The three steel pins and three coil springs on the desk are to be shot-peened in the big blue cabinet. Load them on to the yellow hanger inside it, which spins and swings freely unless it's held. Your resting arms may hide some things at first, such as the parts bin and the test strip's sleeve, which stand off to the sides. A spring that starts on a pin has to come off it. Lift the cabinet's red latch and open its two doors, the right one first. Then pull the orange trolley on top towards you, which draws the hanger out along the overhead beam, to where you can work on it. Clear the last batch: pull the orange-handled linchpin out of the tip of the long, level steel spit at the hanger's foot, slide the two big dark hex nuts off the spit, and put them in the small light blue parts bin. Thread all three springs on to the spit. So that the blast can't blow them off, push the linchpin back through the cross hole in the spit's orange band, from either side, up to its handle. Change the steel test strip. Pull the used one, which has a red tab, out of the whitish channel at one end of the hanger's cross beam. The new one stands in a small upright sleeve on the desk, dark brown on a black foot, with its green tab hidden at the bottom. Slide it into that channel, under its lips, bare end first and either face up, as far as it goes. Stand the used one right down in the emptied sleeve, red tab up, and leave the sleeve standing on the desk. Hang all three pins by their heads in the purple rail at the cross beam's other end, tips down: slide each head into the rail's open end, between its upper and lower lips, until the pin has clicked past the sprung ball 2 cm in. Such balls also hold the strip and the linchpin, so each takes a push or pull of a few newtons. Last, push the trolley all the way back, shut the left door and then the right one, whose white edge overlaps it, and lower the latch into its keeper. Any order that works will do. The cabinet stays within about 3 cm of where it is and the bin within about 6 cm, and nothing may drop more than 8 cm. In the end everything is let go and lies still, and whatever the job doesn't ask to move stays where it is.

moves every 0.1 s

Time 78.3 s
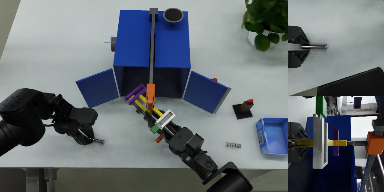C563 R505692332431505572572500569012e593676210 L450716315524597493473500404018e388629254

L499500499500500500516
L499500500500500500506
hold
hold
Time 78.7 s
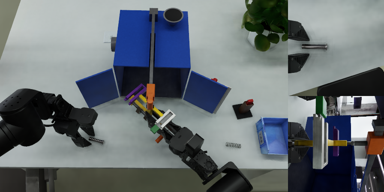C563 R505692332431505572572500569012e593676210 L450716315524597493473500404029e388629254

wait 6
L504499499
L508499499
L509499499
L508500499501500502500
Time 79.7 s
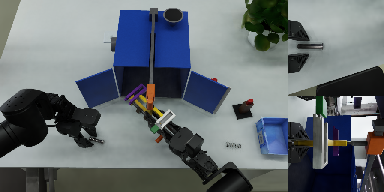C563 R505692332431505572572500569012e593676210 L452716314523597493473500404029e389629254

L507501499501500503500
L508501499501500502500
L506501500501500502500
L503501500
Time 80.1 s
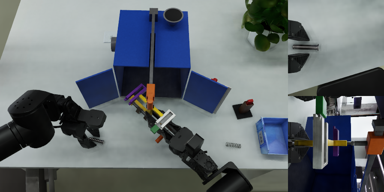C563 R505692332431505572572500569012e593676210 L455716314520598494472500404029e390629256

L502501499
L500501500500499500471
L499501500500500500471
L499501499500500500479
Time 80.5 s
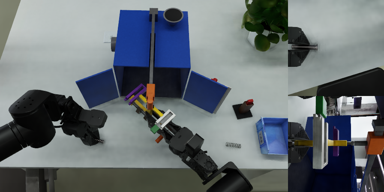C563 R505692332431505572572500569012e593676210 L456716314520598495472501404010e390629256

L499502499500500500490
L499502499499500500490
L499502499499499501490
L499502499
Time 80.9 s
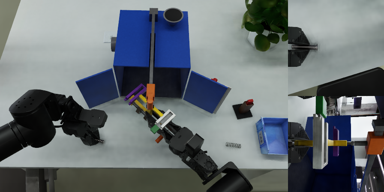C563 R505692332431505572572500569012e593676210 L456716314520598494472500404010e390629256

L499502499
L499502499
L499502499
L499501499
L499501499
L499502499
L499502499
L499501499
L499501499
L499502499
L499502499
L499501499
L499501499
L499502499
L499502499
L499501499
L499501499
L499502499
L499502499
L499501499
L500480499501499498490
L501460500501498496490
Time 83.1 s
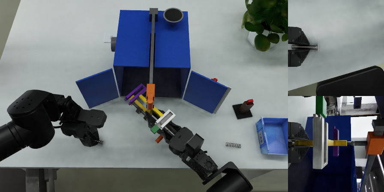C563 R505692332431505572572500569012e593676210 L455712313521598494474499404010e389628254

L509458508505493486490
L516470511508488477490
L514481509508485473490
L516483508508484471490
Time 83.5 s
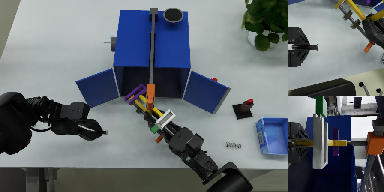C563 R505692332431505572572500569012e593676210 L462700316552585509494515401010e381627244

L515483509508484471490
L514485508508484472490
L514486508508484472490
L513487506507484472490
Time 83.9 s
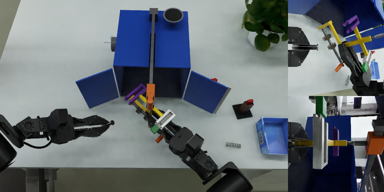C563 R505692332431505572572500569012e593676210 L469693320576558530521522405010e377628234

L514487506507484471490
L513490506507485471490
L515491505507485471490
L514490506506484471490
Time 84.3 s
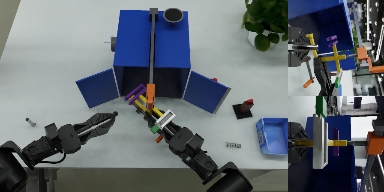C563 R505692332431505572572500569012e593676210 L476685324582513556554515417010e381640233

L515490507506486473490
L515491508506487475490
L518496514504491485490
L520499520501496493490
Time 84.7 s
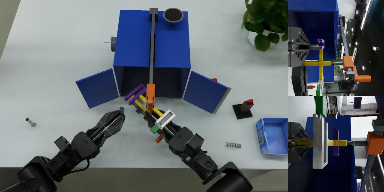C563 R505692332431505572572500569012e593676210 L484683328573487567568502426010e391655235

L509496517501498498490
L501496507
L497498503
L498498502
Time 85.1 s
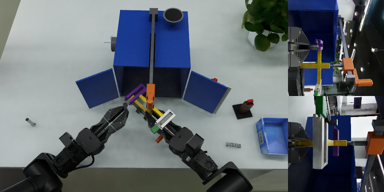C563 R505692332431505572572500569012e593676210 L486682330572486567568502427010e393657237

L498498502
L498498502
L498498502
L498498502
L499499502
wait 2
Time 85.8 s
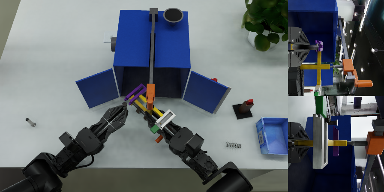C563 R505692332431505572572500569012e593676210 L486682331572486568569502427010e393657237

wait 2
L501499503
L502499506
L503500507
L504500506
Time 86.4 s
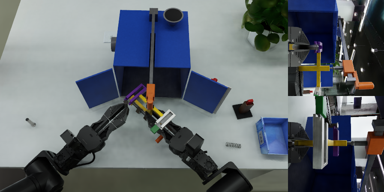C563 R505692332431505572572500569012e593676210 L487682333572486568569502427010e394657238

L503500504
L502501502
L501503501
L501503500
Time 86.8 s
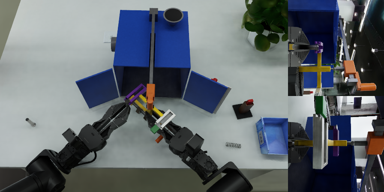C563 R505692332431505572572500569012e593676210 L488682334572486568569502427010e396658239

L500503500
L502502502
L504502504
L503501503
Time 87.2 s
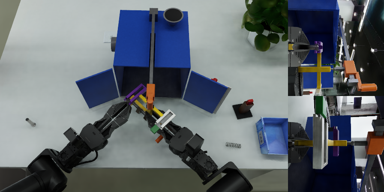C563 R505692332431505572572500569012e593676210 L489682334572485568569502427010e397659239

L503501503
L504501504
L504500504
L504500504
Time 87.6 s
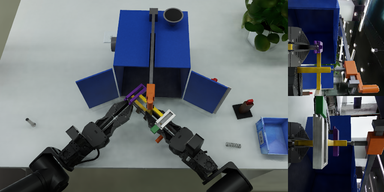C563 R505692332431505572572500569012e593676210 L490682336572486568569502427010e398659240

L505500505
L504500505
L504500505
L504500505
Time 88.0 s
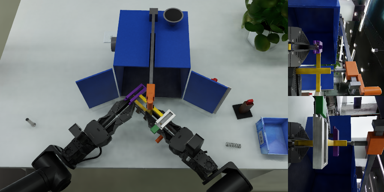C563 R505692332431505572572500569012e593676210 L492682337572486568569502427010e399660241

L504500504
L504500504
L505500505
L504500504
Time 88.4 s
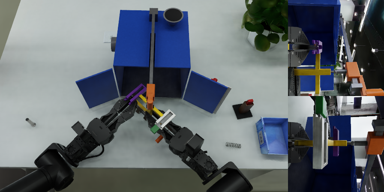C563 R505692332431505572572500569012e593676210 L494682339572486568569502427010e401660242

L504500504
L504500505
L504500504
L504500504
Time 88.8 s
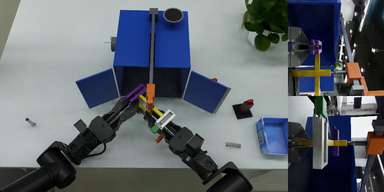C563 R505692332431505572572500569012e593676210 L495682341572486568569502427010e402661244

L505500505
L504500504
L504500504
L505501505
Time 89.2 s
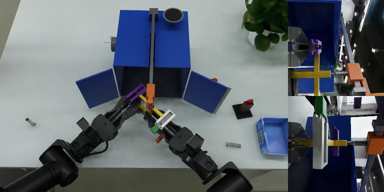C563 R505692332431505572572500569012e593676210 L497682342572486568569502427010e404662245

L504501504
L504500504
L504500505
L504501504
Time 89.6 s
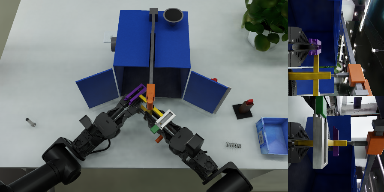C563 R505692332431505572572500569012e593676210 L499682344572486568569502427010e406662246

L502501502
hold
hold
hold
L500500500500499500516
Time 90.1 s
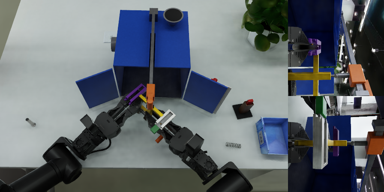C563 R505692332431505572572500569012e593676210 L499682345572486568569502428011e406662246

L500500500500499500516
L500500499500500500514
L500501499500500500506
hold
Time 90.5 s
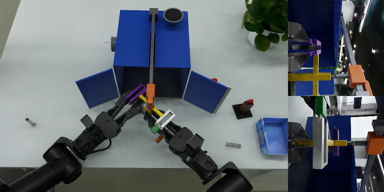C563 R505692332431505572572500569012e593676210 L499682345571486568569502428025e406662246

hold
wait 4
L489500488
L477500476
L470502470
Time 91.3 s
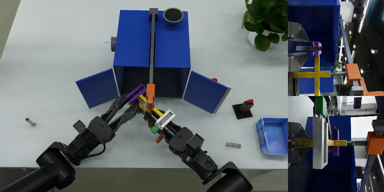C563 R505692332431505572572500569012e593676210 L492682339571485569570503428025e401660242

L472502468
L473502468
L473502468
L471506481490502512507
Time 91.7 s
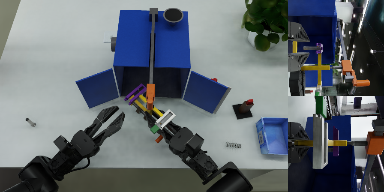C563 R505692332431505572572500569012e593676210 L480684328572490569569503428025e390653234

L469510494481504523507
L463500501481505526505
L465499499481505526500
L457499501480504527500
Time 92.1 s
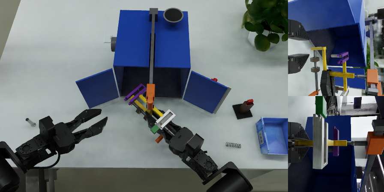C563 R505692332431505572572500569012e593676210 L464689327570538560563506423031e375629228

L453497502481505527500
L447497504482504526500
L444497505482503526500
L442497506483503525500
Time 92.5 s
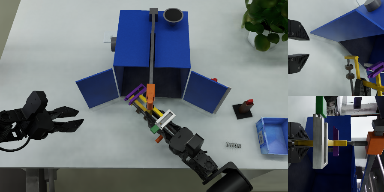C563 R505692332431505572572500569012e593676210 L442692327550578539555506417031e374620229

L443496507484503523500
L442499506485502522500
L442500505485502521500
L442503502484502520500
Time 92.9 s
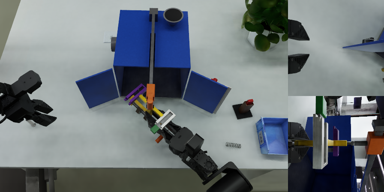C563 R505692332431505572572500569012e593676210 L417692329522596517548505413031e378620241

L442504501485501519500
L441505500486501519500
L441505500486501518500
L465503500491500510500
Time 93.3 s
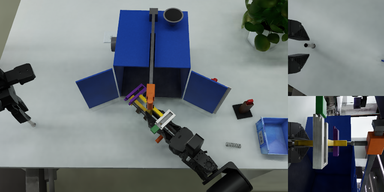C563 R505692332431505572572500569012e593676210 L395694330497600499546501411031e383619250

L488502500497499503500
hold
hold
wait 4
L499507499
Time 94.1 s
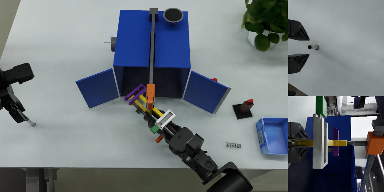C563 R505692332431505572572500569012e593676210 L393694330495600498546500411031e384619251

L499515499
L499521498
L499521498499501500500
L499520498
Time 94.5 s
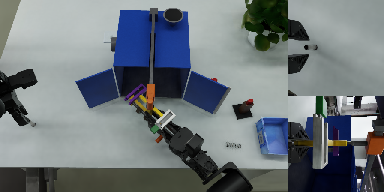C563 R505692332431505572572500569012e593676210 L393702330495600497545500411031e385621251

L500520498
L500512498
L500503499
L500499501501500500477
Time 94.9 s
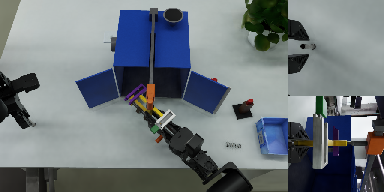C563 R505692332431505572572500569012e593676210 L393706329495600497545500411028e385623252

L500499501500500500477
L501500500500500499483
L500500500500500500494
hold
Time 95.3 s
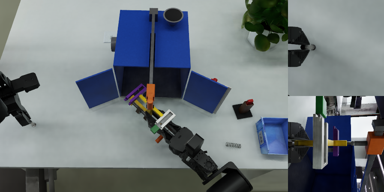C563 R505692332431505572572500569012e593676210 L393706329495600497545500411011e385623251

hold
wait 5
L498500499504500493500
L495499497507500487500
L490499495508499485500
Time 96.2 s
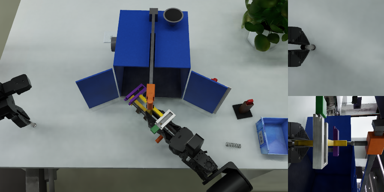C563 R505692332431505572572500569012e593676210 L392706328507600503545500410011e381622246

L492499497508500485500
L491500497508499486500
L490501497508499486500
L489502496506499490500
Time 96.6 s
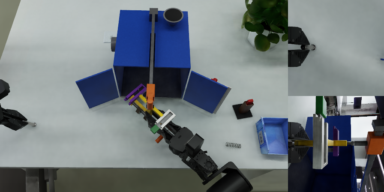C563 R505692332431505572572500569012e593676210 L389706327527595513544500410011e377622238

L486504495504499493500
L489505495502500497500
L486507494
L487510494498499503500
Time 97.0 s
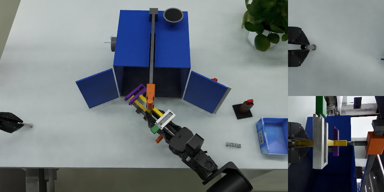C563 R505692332431505572572500569012e593676210 L386707326531594516544500410011e376623236

L485514492497499504500
L489515493497500504500
L492515494497500504500
L495513495497500504500
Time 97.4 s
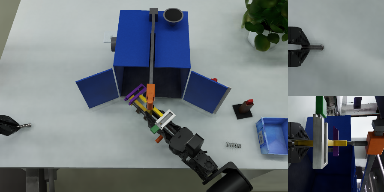C563 R505692332431505572572500569012e593676210 L381711324526596513545500411011e377623237

L498509496
L499508497498500502500
L498509497498500503500
L498510496498500503500
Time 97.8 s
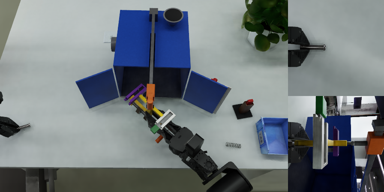C563 R505692332431505572572500569012e593676210 L380713324523597512545500411011e377624238

L499510497498500503500
L499508497498500503500
L500505498
L501503498
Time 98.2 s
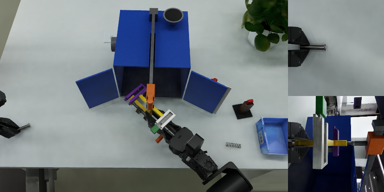C563 R505692332431505572572500569012e593676210 L380715323520598510545500411011e377624238

L501503499500500500519
L500502499500500500519
L500501499500500500516
L500500499500500500507
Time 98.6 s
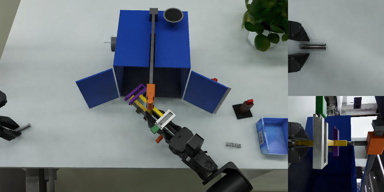C563 R505692332431505572572500569012e593676210 L380716323519598510545500411028e377624238

L500500500
hold
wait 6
L504500502
L506500504
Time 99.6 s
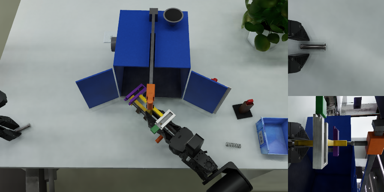C563 R505692332431505572572500569012e593676210 L380716323519598510545500411029e378624238

L508499504
L507500504
L507501505499501500500
L507502505
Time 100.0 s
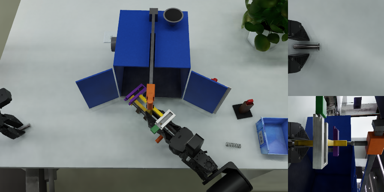C563 R505692332431505572572500569012e593676210 L383716325520598509544500410029e378625240

L504502503
hold
hold
L500501500500500501470
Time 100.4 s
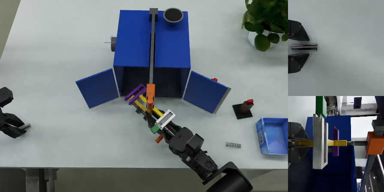C563 R505692332431505572572500569012e593676210 L384716326519598509545500410026e379625241

L500501500500500501470
L501502498499500500479
L501502497499500500490
L501502498499500500490
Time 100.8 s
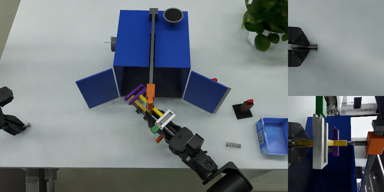C563 R505692332431505572572500569012e593676210 L384716326519598510545500411011e379625241

L501502498500500500490
L501502498
L501502497
L500502497
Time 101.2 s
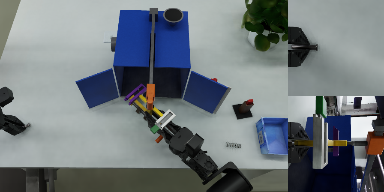C563 R505692332431505572572500569012e593676210 L384716326519598510545501411011e379625240

L500502498
L500502498
L500502498
L500502498
L500502498
L500502498
L504480498500502499490
L507459498501503499490
L526459504508509495490
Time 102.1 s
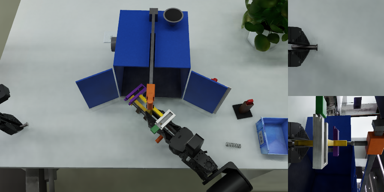C563 R505692332431505572572500569012e593676210 L387707325521597510541501409011e377622237

L547471506513515491490
L558482502515517487490
L559484501516515484490
L557486500515512482490
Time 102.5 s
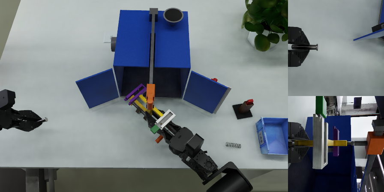C563 R505692332431505572572500569012e593676210 L410699326544587524523514404011e374620231

L558486500515510480490
L557486500515506478490
L557487498513503476490
L557488497511500474490
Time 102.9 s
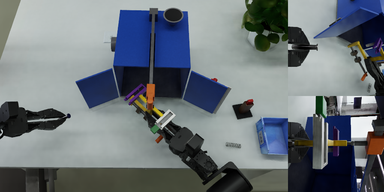C563 R505692332431505572572500569012e593676210 L434692327572560536524527407010e374624229

L557489498510498473490
L556490497509494472490
L557490497508492471490
L558490496505489470490
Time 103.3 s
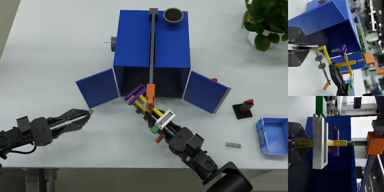C563 R505692332431505572572500569012e593676210 L457685327584521550545525414010e378634232

L558489497503487469490
L556489497501486471490
L554490499500485472490
L543493506500491483490
